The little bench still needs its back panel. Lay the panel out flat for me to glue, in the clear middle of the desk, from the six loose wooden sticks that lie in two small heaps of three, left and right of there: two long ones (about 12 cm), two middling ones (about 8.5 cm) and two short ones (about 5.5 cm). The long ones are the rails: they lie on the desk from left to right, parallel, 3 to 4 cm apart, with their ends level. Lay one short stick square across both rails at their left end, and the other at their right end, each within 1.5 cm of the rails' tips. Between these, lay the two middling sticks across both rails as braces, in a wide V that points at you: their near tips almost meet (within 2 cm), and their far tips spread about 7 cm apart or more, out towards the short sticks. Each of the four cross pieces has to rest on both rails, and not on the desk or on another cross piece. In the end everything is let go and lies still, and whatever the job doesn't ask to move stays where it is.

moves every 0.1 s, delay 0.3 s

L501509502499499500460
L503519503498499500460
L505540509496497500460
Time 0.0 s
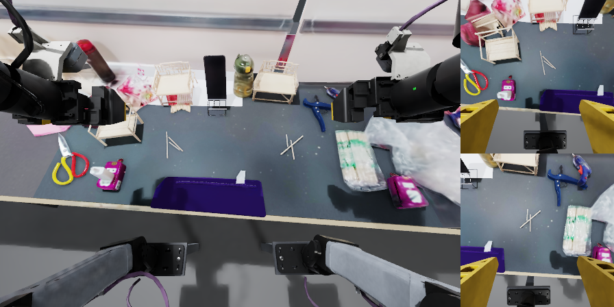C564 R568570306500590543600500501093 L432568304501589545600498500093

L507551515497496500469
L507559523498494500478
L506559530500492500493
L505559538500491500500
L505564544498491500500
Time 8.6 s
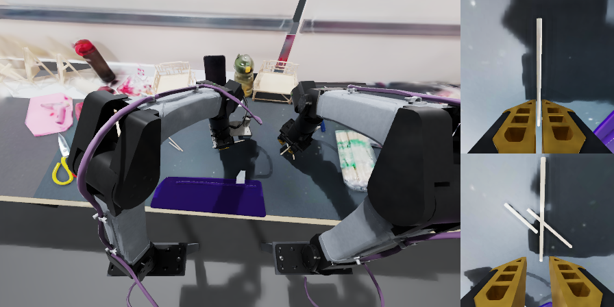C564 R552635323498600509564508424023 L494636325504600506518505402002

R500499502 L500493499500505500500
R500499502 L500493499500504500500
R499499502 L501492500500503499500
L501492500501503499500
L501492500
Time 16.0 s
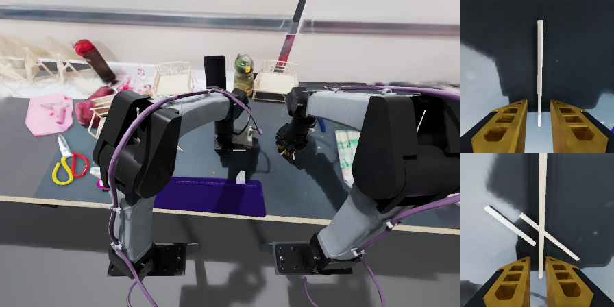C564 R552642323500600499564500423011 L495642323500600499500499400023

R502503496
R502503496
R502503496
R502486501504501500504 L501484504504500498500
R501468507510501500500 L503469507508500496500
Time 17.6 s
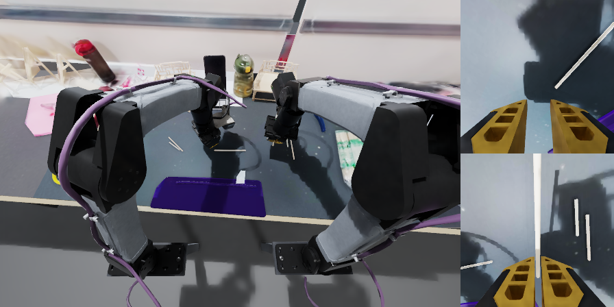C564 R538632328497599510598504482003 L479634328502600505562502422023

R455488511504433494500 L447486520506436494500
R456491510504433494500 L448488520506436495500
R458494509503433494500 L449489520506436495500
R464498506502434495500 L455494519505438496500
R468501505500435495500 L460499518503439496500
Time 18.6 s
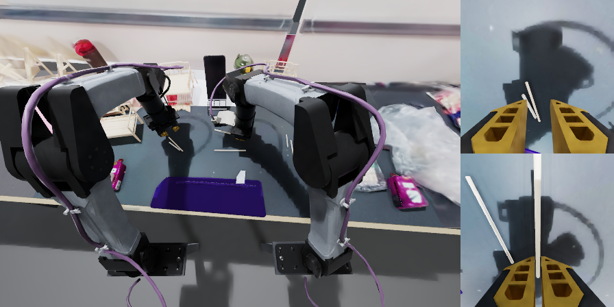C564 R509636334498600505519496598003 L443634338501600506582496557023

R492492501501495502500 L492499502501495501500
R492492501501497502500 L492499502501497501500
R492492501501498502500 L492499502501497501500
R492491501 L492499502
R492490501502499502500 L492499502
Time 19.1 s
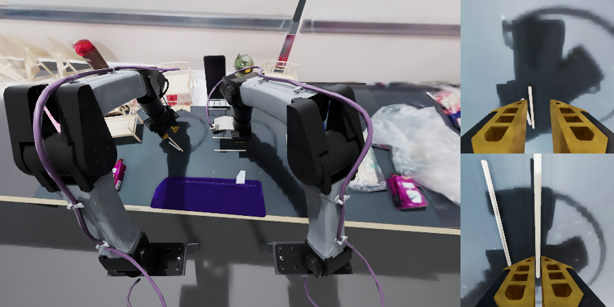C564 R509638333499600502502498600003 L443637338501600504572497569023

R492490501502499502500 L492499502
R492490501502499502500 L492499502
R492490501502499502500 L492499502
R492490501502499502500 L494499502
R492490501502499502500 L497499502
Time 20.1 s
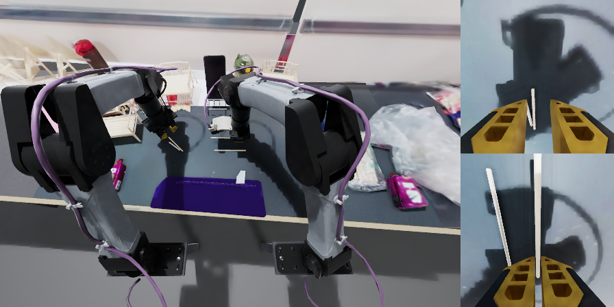C564 R507638333499600503500497600003 L441637338501600504570497571023

R499493501 L499499502
R499494501 L499499502
R499494501 L499499502
R499494501 L499499502
R499494501 L499499502
R499494501 L499499502
R499494501 L499499501
R499494501 L499500501
R499494501
R499494501
R502499500500500500500 L498502499
R504504499499500500500 L498504498499500501500
R506509498497500499500 L498506497
R507513497496500499500 L498508496
R506515496496500499500 L498510496497500501500
R505516495496500498500 L498512494497500500500
R505516495496500498500 L498514494496500500500
R505516495496500498500 L498512495497500500500
R506516496496500498500 L499513494497500500500
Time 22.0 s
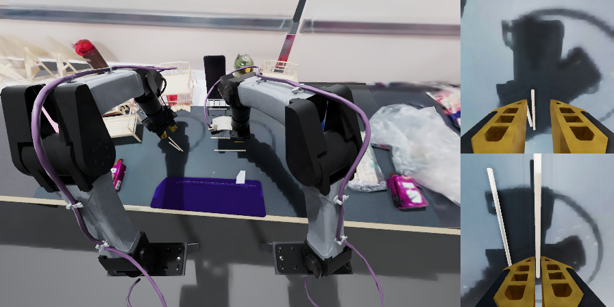C564 R507638333499600503500497600003 L441637338500600504570497571023

R506516496496500498500 L499512495497500500500
R505516496496500498500 L500512494497500500500
R505516496496500498500 L499513494496500500500
R505516495496500498500 L499513494496500500500
R505516495496500498500 L500513494496500500500
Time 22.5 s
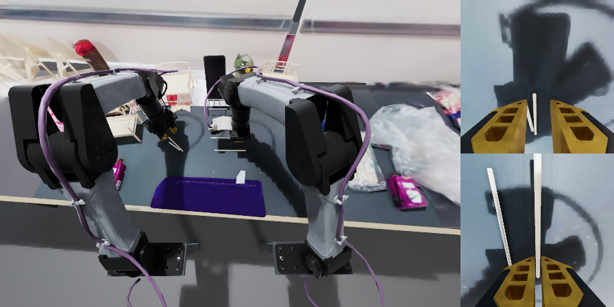C564 R507638333499600503500497600003 L441639338500600502570499571023

R505516496496500498500 L500510494
R505516496496500498500 L499507495
R505516495496500498500 L499505496
R505516496496500498500 L500505496
R505516496496500498500 L499505496
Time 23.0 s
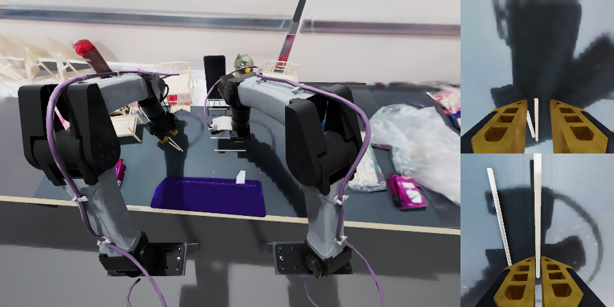C564 R507638333499600503500497600003 L441642337500600499570501571023

R505516496496500498500 L499505496
R505516496496500498500 L499505496
R505516496496500498500 L499505496
R505515496496500498500 L499505496
R505512496497500499500 L500505496
R504507497 L500505496
R503504498 L500504496
R502503499 L500504496
R502503499 L500504496
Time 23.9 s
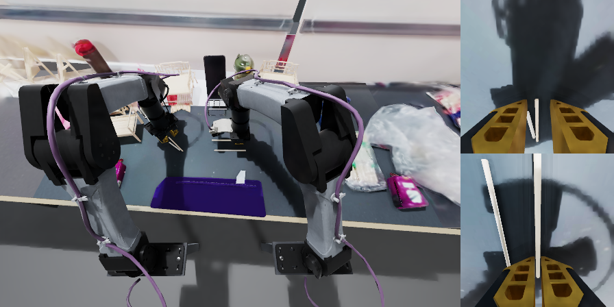C564 R508641333501600500499500600003 L440642337500600499570501571023

R502503499 L500504496
R501503499 L500504496
R502503499 L500504496
R502503499 L500504496
R501503499 L500504496
R501503499 L500504497
R502503499 L500504496
R502503499 L500504496
R502503499 L500504496
R501503499 L500504497
R501503499 L500504497
R501502499 L500504497
R501502499 L500504496
R501502500500500500520 L500504496499500500494
R501502500500500500520 L500504497499500500494
R500501500500500500513 L500504496499500500489
L499504495498500501490
L500504495498500501492
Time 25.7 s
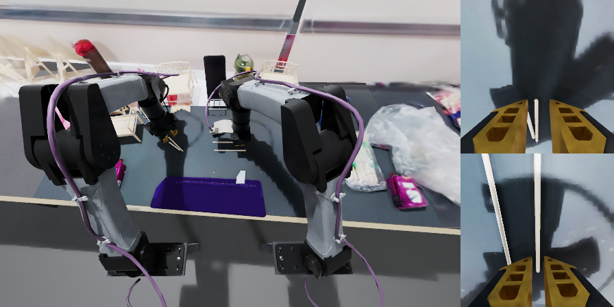C564 R508641332501600499499501600016 L441642337501600499570500571020

L500504495498500500495
L500504495498500500495
L500504495
L500504495
L500504495
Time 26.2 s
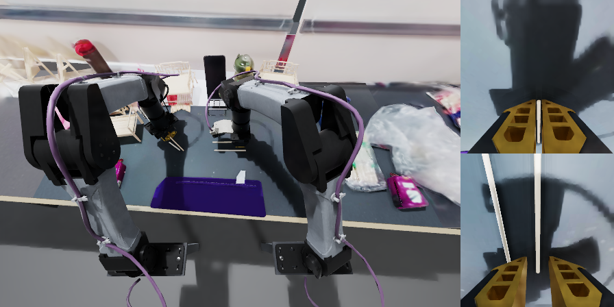C564 R508641332501600499499501600022 L440642337500600499570500571003

R499486504504500502500 L500488499503500500504
R497471507507500504500 L500472503507500500500
R502462507509506505500 L506464505509501500500
R507454507511511507500 L512456508512503500500
R522457504511524507500 L528458508511506500500
R533466502510535507500 L541464507509508500500
R546477499507546507500 L560473505506511499500
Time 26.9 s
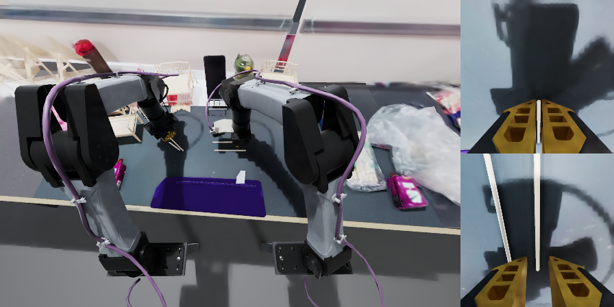C564 R509640332501600501500499600022 L440641337500600501570499571003

R553482499507553507500 L568477504505512499500
R557482499508557507500 L571476505505512498500
R558480500509559507500 L571477505504511498500
R556482501509559507500 L568483503501510499500
R555485501509559506500 L566492499498510500500
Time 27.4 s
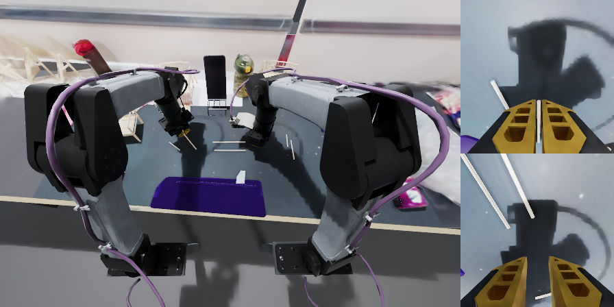C564 R528635329500600504545497589022 L458636338501600507579495561003

R548491499506558505500 L556500494495510501500
R541495499505556505500 L548502492495510502500
R528497501504546504500 L533503492495508502500
R519499502503537503500 L524503493495506502500
R508497505504524502500 L513500494496503502500
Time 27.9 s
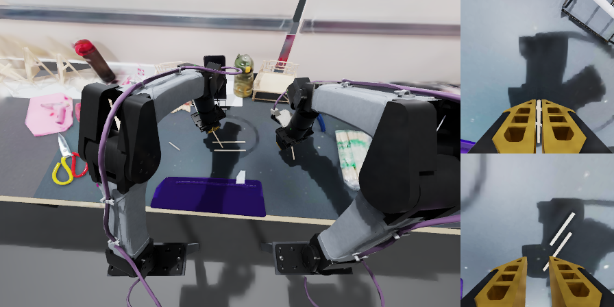C564 R552635324500600504593498537022 L485634340503600509588493547003

R502498505503515501500 L507498495497502501500
R500498505503508501500 L505494495
R499497504503505501500 L505491496
R499497504503504500500 L505491496
R499497504503504500500 L505491496
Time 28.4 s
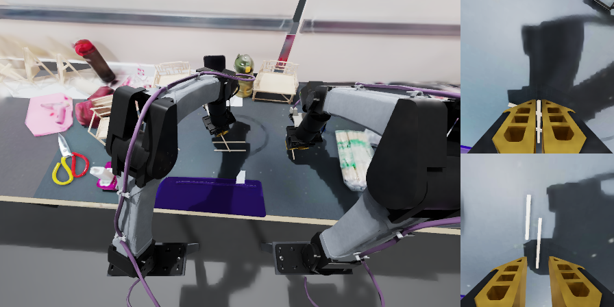C564 R559637323501600503600499503022 L491639339502600504591497542003

R499497505503503501500 L505491496
R499496505503503501500 L505491496
R499496505503503501500 L505492497
R499496505503503500500 L505494498
R499496505503503500500 L502496499
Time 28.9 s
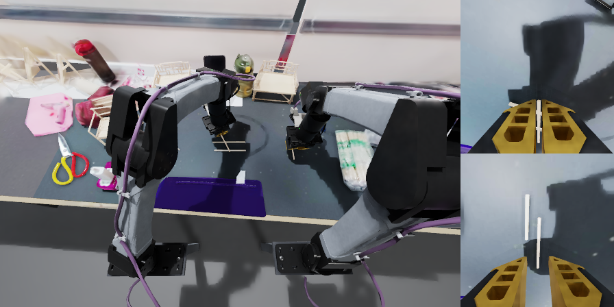C564 R559637323501600503600499501022 L491638339501600503591497542003

R499496505503503500500 L501497499
R499496505503502501500 L501498500
R499496505503502501500 L501498500
R499496505503502501500 L501498501
R499497505503502500500 L501498501
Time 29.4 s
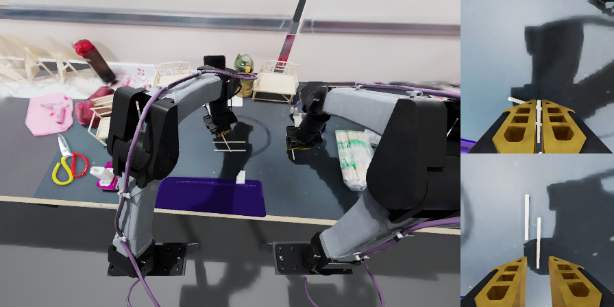C564 R559637323501600503600499501022 L492637338501600503591498541003

R499497505503502500500 L501498500
R499496504503502500500 L501498501
R499497504503501501500 L501498501
R499497503 L501498501
R499496503 L501498501
R499496503 L501498501
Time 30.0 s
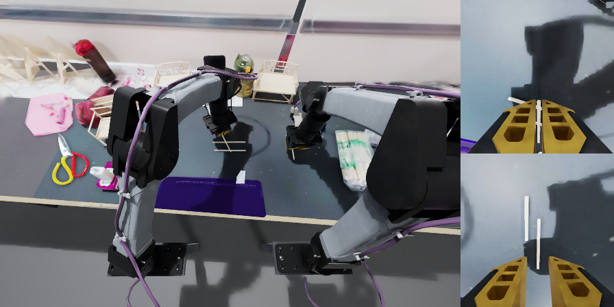C564 R559637323501600504600499500022 L492637338501600503591498541003

R499495504 L501498500
R499495504
R499495504
R499495504
R499495504
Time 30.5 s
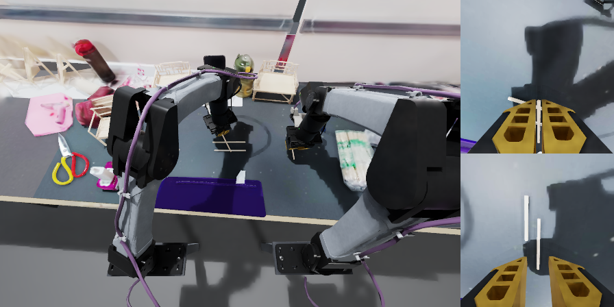C564 R559637323501600504600499500022 L492637338501600503591498541003

R500502502500502500500 L497503499499500500500
R500508501498502500500 L493507498498500501500
R501514498496502501500 L491510497497500501500
R501519497494502501500 L490513496496500502500
R501519497494502501500 L491515495496500502500
R500515497494501500500 L491516495496500502500
R500509499497501500500 L492514495496500502500
R500505500 L492512496497500501500
R500504501 L492511496497500501500
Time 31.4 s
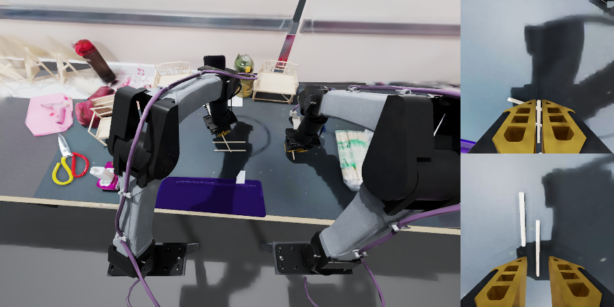C564 R559641322501600500600499498022 L492638338501600502591498541003

R500503501 L492510496497500501500
R500504501 L492510496497500501500
R500503501 L492510496497500501500
R500503501 L492510496497500501500
R500504501 L492510496497500501500
R500503501 L493509497
R500503501 L496507498
R500504501 L500503500
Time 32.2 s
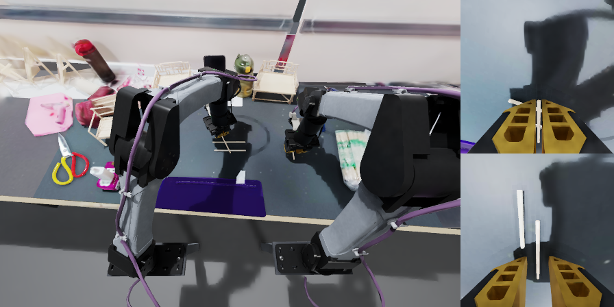C564 R559642322501600499600499498022 L491639337500600501591499541003

R500504501 L502501501
R500504501 L502500502
R500504500 L502499502
R500504501 L502499502
R500503501 L502499502
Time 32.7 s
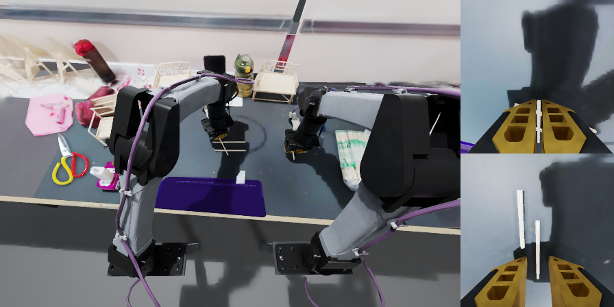C564 R559642322501600499600499498022 L489641336499600498591502541003

R500503501 L502499502
R500503501 L502499502
R500503501 L502499502
R500503501 L502499502
R500503501 L502499502
R500503501 L502499502
R500503501 L502499502
R500503500 L502499502
R500503500 L502499502
R500503500500500500494 L501499502501500500521
R500503500500500500494 L501499502501500500521
R500503501500500500489 L502499502501500500514
R500503500499500500490 L502499502
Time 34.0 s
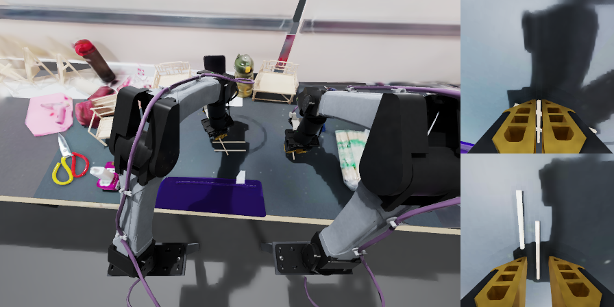C564 R559642322500600498600500497021 L489641336499600498591502541006

R500503499499500500492 L502499501
R501503499499500500495 L502499502
R501503498 L502499502
R501503498 L502499502
R501503498 L502498502
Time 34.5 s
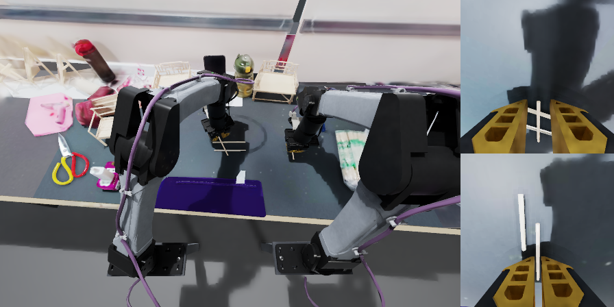C564 R559642323500600498600500497003 L489641336499600498591502541022

R501503498 L502498502
R501487502504499499504 L503483505505500498500
R501471508510500499500 L505468508508500496500
R493463510512501499500 L499460508510498495500
R485455512515503500500 L494452507512497494500
R465460512513506501500 L477455503512492495500
R446469510509509503500 L461465498510487496500
R426477509506513504500 L445478494508483497500
R417480508504517505500 L437485493507480497500
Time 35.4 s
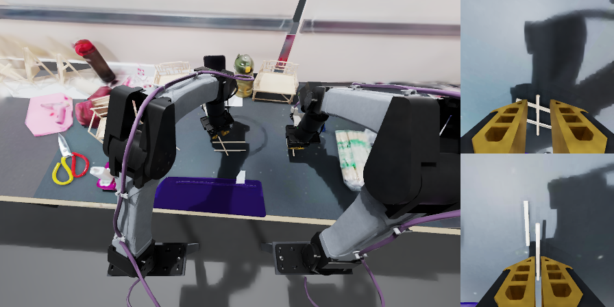C564 R557637325500600505600500494003 L488637337501600502591498542022

R415486505500520505500 L436487493507479497500
R418495501496522504500 L438487495508479498500
R431503497493523502500 L447491495507480498500
R441505495493523501500 L454495495505481499500
R460506493493519500500 L467499496504485499500
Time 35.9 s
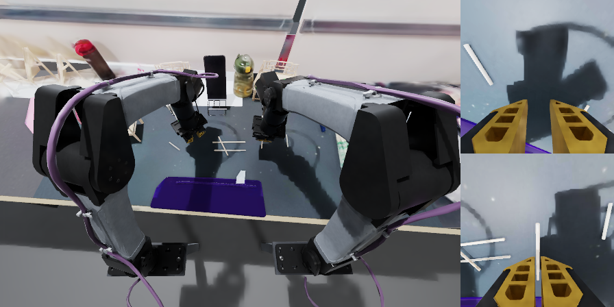C564 R526631329496599512598506484003 L464634331501600503579498561022

R474506493494516499500 L477500497503488499500
R489503492495510498500 L489497499503493499500
R496501493496506498500 L496495501503495500500
R499497493497503498500 L499493501503497500500
R498494495 L499493500503497500500
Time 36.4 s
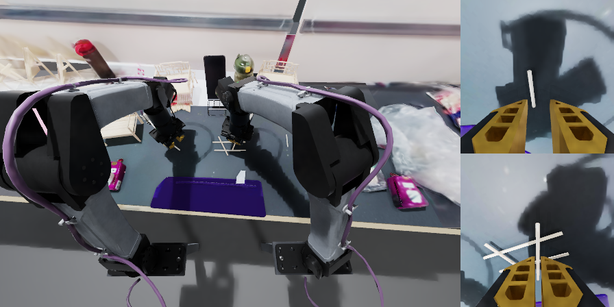C564 R505637329496600505593505463003 L448638328500600502566498575022

R498493495 L499493500503498500500
R498493495 L499493500503498500500
R498494495 L499493500503498500500
R498494495 L499493500503498500500
R498494495 L499493500503498500500
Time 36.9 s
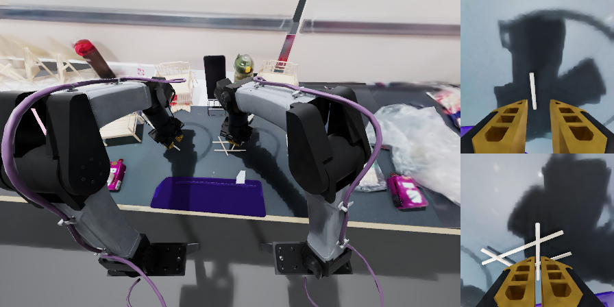C564 R505638329497600503591504458003 L448638328500600503564498576022

R498494495 L500493500503498500500
R498494495 L500492501503499500500
R498494495 L500492502503499500500
R498494495 L500494502
R498495496 L499495501
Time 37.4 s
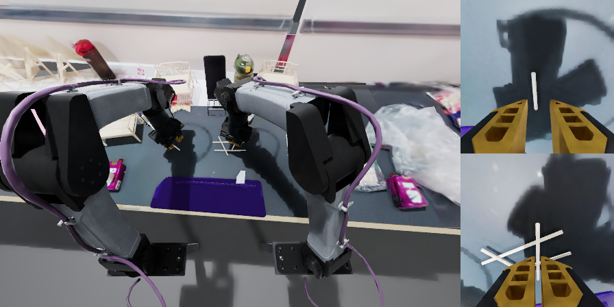C564 R505638329498600503591504458003 L448638328500600503564498577022

R499495498 L500495501
R501496499 L500495501
R501497500 L500495501
R501497500 L499495501
R501497501 L499494501
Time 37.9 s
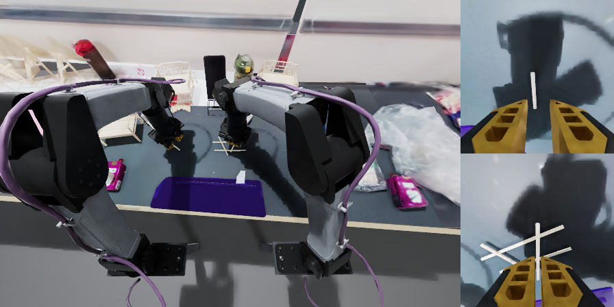C564 R504637327498600502591502459003 L448638328500600504563497578022

R501497501 L499495501
R501497501 L500496501
R501497501 L500496501
R501497501 L499496500
R501497501 L499496501
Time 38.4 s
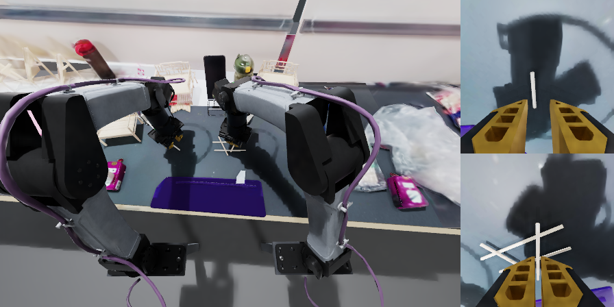C564 R504637327498600502591502459003 L448637328500600504563497578022

R501497501 L499496501
R501497501 L500496501
R500497501 L500496500
R501501500 L500503498499499500500
R501505498499500499500 L500509496497498500500
R502508497 L500514495495497500500
R502512496498500498500 L500519493494497500500
R502513496497500498500 L500521493493498500500
R503514496497500498500 L500522492493499500500
R503514496497500498500 L500520493493500500500
R502512496 L500516494495500500500
R502511496 L500514495495500500500
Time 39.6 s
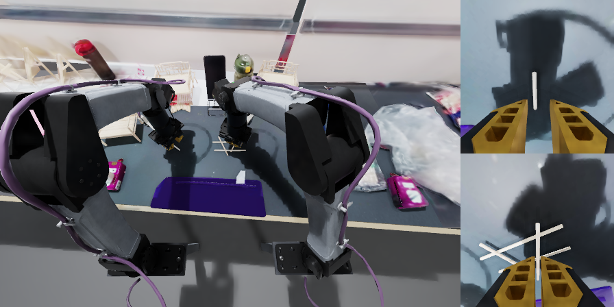C564 R504637327499600501591502459003 L448639328500600503561498579022

R502511496 L500513495496500500500
R502511496 L500513495495500500500
R502511496 L500513495495500500500
R502511496 L500512495495500500500
R502510496 L500512495495500500500
R502508497 L500512496496500500500
R501505498 L500512495496500500500
R501504498 L500512495495500500500
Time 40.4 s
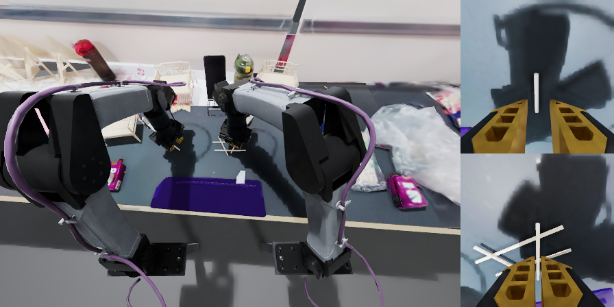C564 R505639327499600500591500459003 L448640327500600502561499579022

R501504498 L500512495495500500500
R501504498 L500512495495500500500
R501504498 L500512495495500500500
R501504498 L500512495495500500500
R501504498 L500510496496500500500
R501503498 L501505498
R501503499 L501503498
L500503498
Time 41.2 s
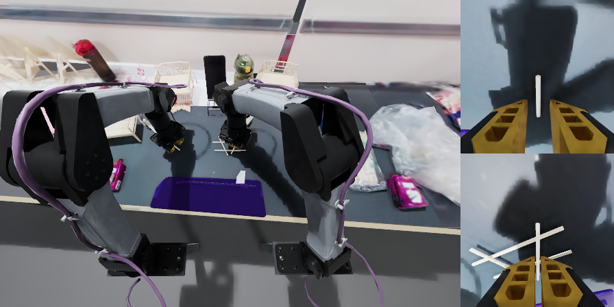C564 R505640327500600499591500459003 L448642326500600499561501579022

L500503498
L500503498
L500503498
L500503498
L500503498
L500503498
L500503498
L500503498
